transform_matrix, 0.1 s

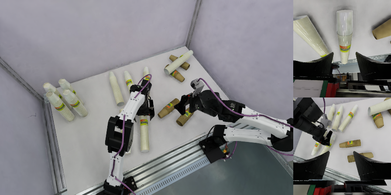R 218 -166 221, 84 29 -45, 18 -94 -28, 84. L 283 30 79, 2 -3 -100, -35 -94 2, 80. Camera -98 181 1002, 47 -22 -86, -43 -90 0
right matrix: 0.508 0.178 0.843 0.218 -0.157 -0.943 0.294 -0.166 0.847 -0.281 -0.451 0.221; gripper: 0.084
left matrix: 0.938 -0.346 0.021 0.283 -0.346 -0.938 -0.025 0.030 0.029 0.016 -0.999 0.079; gripper: 0.080

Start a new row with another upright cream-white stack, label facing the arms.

right matrix: 0.508 0.178 0.843 0.218 -0.156 -0.943 0.294 -0.166 0.847 -0.281 -0.451 0.221; gripper: 0.085
left matrix: 0.935 -0.354 0.002 0.274 -0.354 -0.935 -0.006 0.031 0.004 0.005 -1.000 0.075
